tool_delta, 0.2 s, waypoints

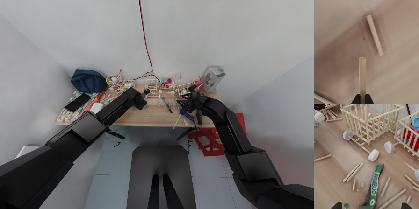R 137 429 279, -62 50 61, 70 -1 72, 46. L -116 546 290, 6 99 10, 79 2 -62, 4. Base. Camera 608, 0 87 49, 100 0 0

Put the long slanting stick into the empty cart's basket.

R500500500500500500501 L501500498500501500498 B500500500
